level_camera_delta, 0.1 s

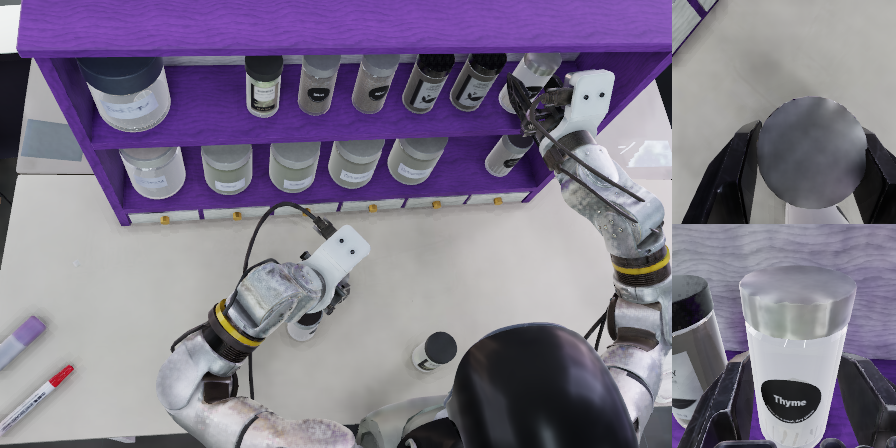R 324 564 465, -25 16 95, 97 1 25, 42. L 104 783 261, 40 82 40, 70 1 -71, 42. Camera 859, 12 91 40, 99 -13 0

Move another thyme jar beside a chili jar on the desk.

R500499505502497500458 L507505496499501498458
